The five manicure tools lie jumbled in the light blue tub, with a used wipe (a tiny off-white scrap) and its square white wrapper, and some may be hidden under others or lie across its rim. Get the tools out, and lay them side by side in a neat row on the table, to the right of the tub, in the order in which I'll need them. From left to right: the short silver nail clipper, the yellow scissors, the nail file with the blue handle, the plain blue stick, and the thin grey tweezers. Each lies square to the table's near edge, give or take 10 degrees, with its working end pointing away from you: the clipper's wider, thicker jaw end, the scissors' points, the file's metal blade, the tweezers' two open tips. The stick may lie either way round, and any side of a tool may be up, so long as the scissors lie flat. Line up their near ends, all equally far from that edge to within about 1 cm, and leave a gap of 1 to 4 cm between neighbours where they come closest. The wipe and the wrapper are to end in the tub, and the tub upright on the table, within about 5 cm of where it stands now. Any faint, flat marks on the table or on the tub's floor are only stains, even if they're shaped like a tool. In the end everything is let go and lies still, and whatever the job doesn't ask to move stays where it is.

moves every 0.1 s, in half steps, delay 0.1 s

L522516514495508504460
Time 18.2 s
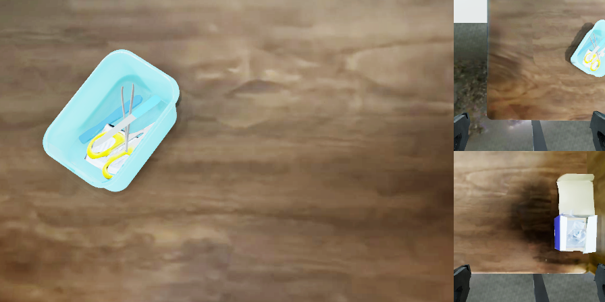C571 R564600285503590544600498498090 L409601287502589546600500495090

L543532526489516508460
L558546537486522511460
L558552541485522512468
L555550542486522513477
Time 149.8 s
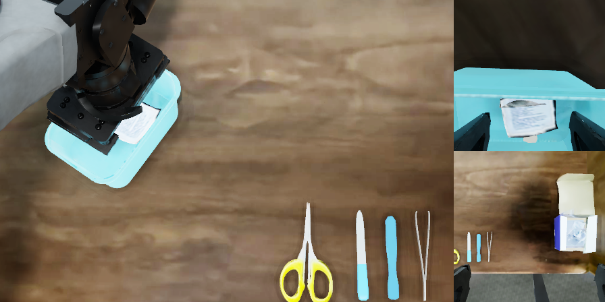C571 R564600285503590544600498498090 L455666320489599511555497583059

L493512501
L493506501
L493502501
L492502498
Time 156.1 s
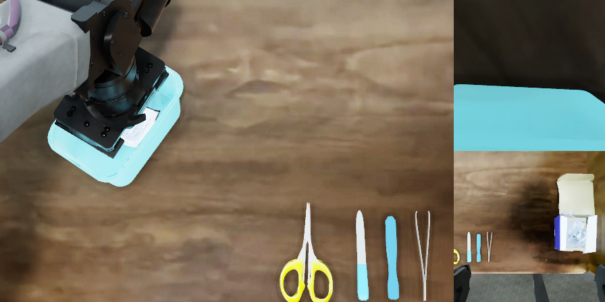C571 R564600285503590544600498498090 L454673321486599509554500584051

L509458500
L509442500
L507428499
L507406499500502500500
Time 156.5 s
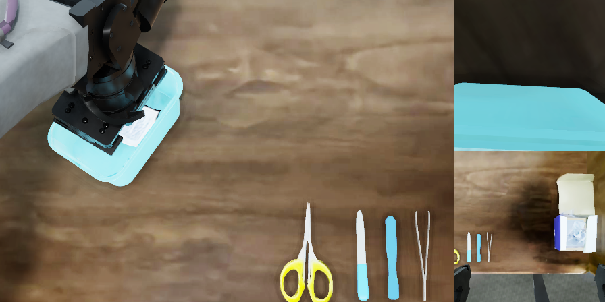C571 R564600285503590544600498498090 L454671321486599508553500585051

L506392497
L505372494
L504362488
L504388484
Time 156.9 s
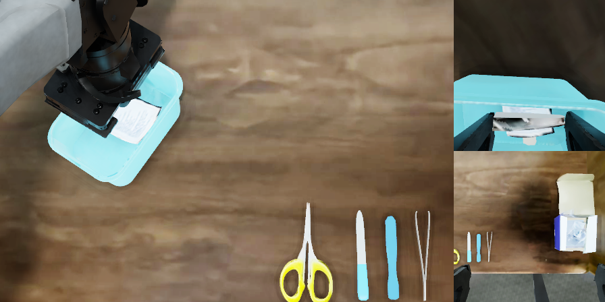C571 R564600285503590544600498498090 L454663323485599508553501585051

L501420480
L500450478
L503462481
L504462484
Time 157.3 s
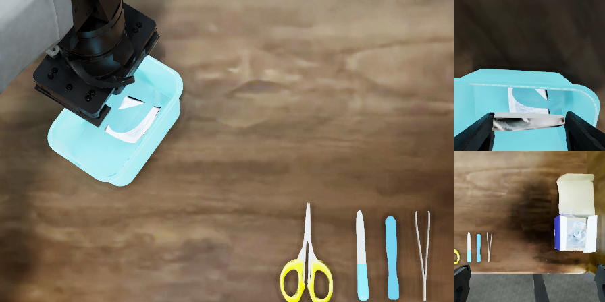C571 R564600285503590544600498498090 L454657322485599507553502585051

L506458488
L508452493507502495500
L509450496507502495500
L509450496507502495500
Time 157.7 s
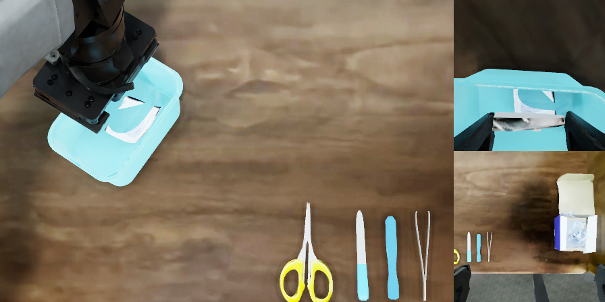C571 R564600285503590544600498498090 L453659321484599505553504584051

L509448496507502495500
L509448496507502495500
L509448496507502495500
L509448496507502495500
L509448496507502495500
L509452496507502495500
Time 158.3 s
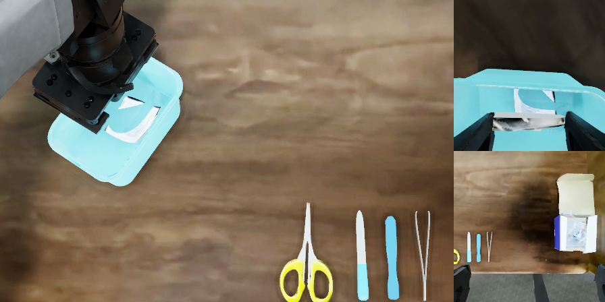C571 R564600285503590544600498498090 L453658321484599506553504584051

L508462497505502496500
L505480498
L505494498
L507496499
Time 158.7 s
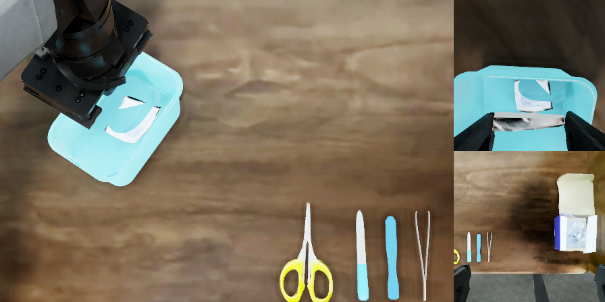C571 R564600285503590544600498498090 L453653321485599509553500585051

L507496499
L507496499
L507496499
L507496499
L507496499
L507496499
L507496499
L506496501
L506474501
L506452501
L510448494496510498500
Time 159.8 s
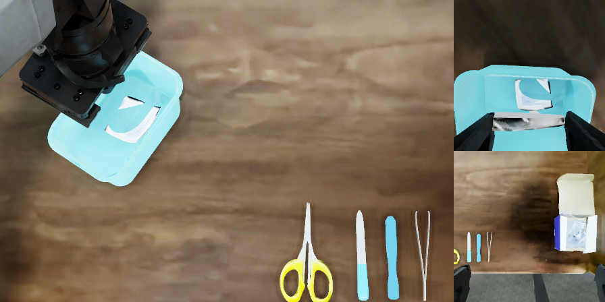C571 R564600285503590544600498498090 L453651321485599509553500585051

L513456484494518499500
L517482468487534503500
L525494461486546502500
L531500462488554501500
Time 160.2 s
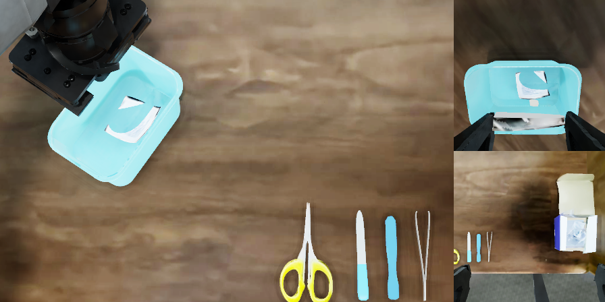C571 R564600285503590544600498498090 L455644320486599509561501580051

L529504461487558500500
L529510461487560500500
L529512465488560501500
L531514466489560499500
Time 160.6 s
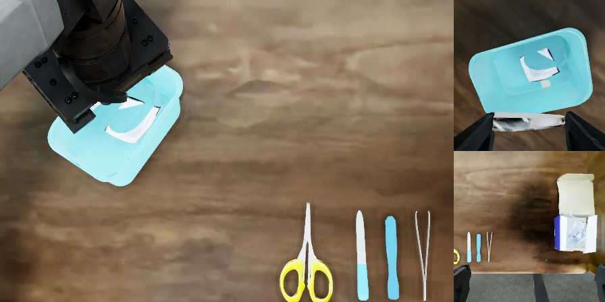C571 R564600285503590544600498498090 L459644314487599507580506560051

L533510470492560498500
L534510473493560496500
L534510473493562496500
L534510473493562496500
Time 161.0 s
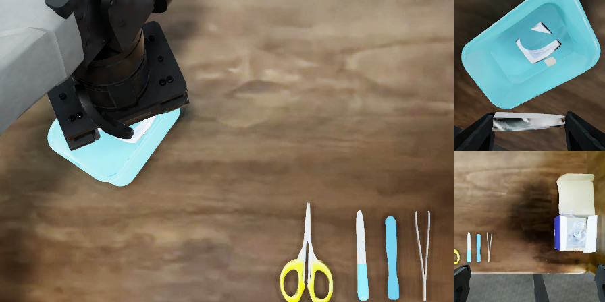C571 R564600285503590544600498498090 L463645309488599505593510535051

L536512474493562496500
L536512474493560496500
L536512474494560495500
L535510471494560495500
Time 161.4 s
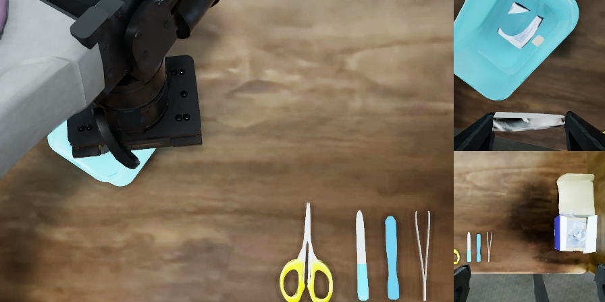C571 R564600285503590544600498498090 L468646304489599503599511506051

L534510473494560495500
L534510473494562495500
L535512471494562495500
L535512471494562495500
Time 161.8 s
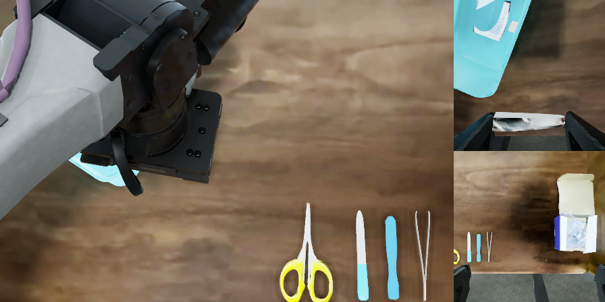C571 R564600285503590544600498498090 L472647298490599502597510477051

L537510472495560493500
L537512472495560493500
L535514471495560493500
L533520470495560493500
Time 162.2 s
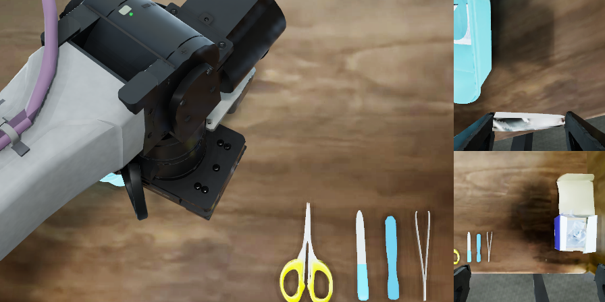C571 R564600285503590544600498498090 L475648293491600501586508450051

L532524469495562493500
L529528470497562492500
L531530471497562492500
L531530471498560490500
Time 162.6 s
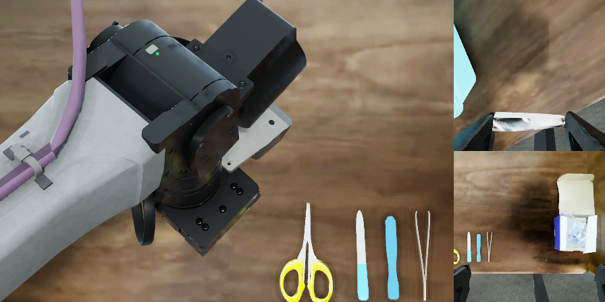C571 R564600285503590544600498498090 L478651288491600500568506427051

L533532474497560489500
L533532472497560489500
L533532472497562489500
L533532470497562489500
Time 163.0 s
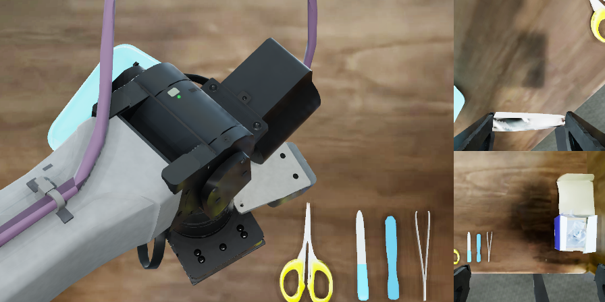C571 R564600285503590544600498498090 L480656282492600500544503410051

L533532470497562489500
L533534472497560487500
L533536472497558487500
L534538477497550487500
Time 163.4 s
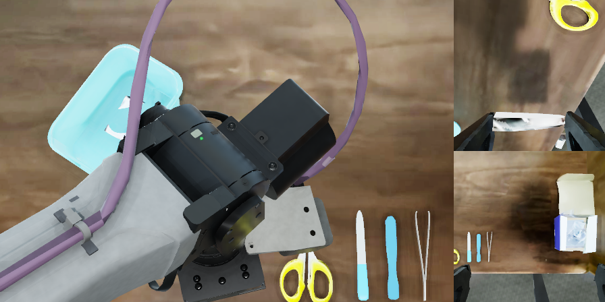C571 R564600285503590544600498498090 L482660277493600499517500401051

L538542483499542488500
L539550491498528490500
L535558493497518492500
L530558495496510495500
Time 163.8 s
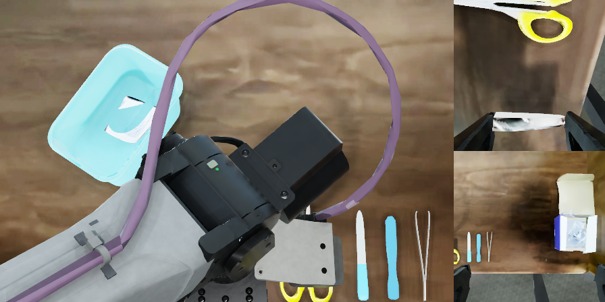C571 R564600285503590544600498498090 L485664276496600501498501400051

L524562492495506497500
L521558490493504496500
L518556491495504497500
L516552490492502498500
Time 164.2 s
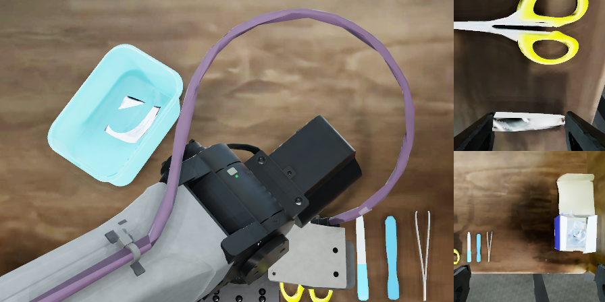C571 R564600285503590544600498498090 L488668276498600502495502400051

L516552490494502499500
L513546489494502499500
L513530489494502499500
L510518489494502499500
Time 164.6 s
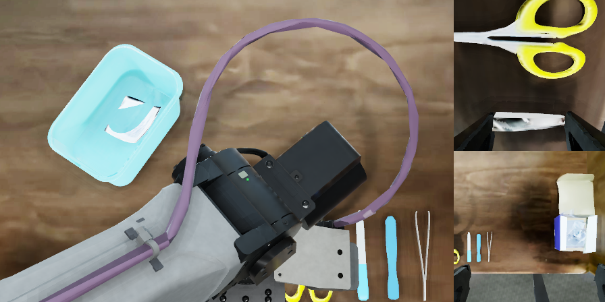C571 R564600285503590544600498498090 L489671276498600502495502400051

L507518490494500499500
L507518490494500499500
L507518490494500499500
L507518490494500499500
L507518490494500499500
L507518490494500499500
L506516492
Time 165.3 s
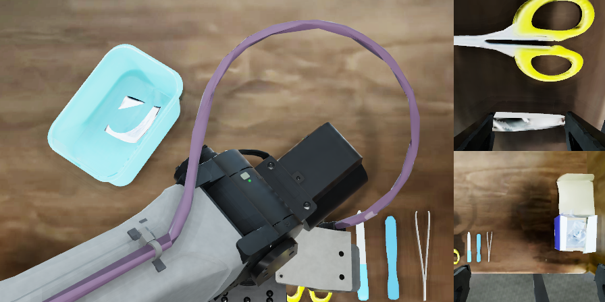C571 R564600285503590544600498498090 L489672276498600501494501400051

L506508497
L504504500
L504504500
L504504500
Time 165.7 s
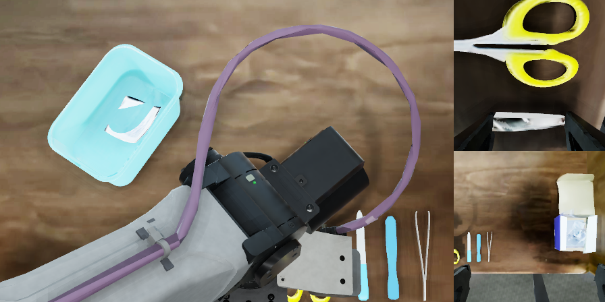C571 R564600285503590544600498498090 L490673275498600499494499400051

L504504502
L504504502
L504504502
L504504502
L504504502
L504504502
L504504502
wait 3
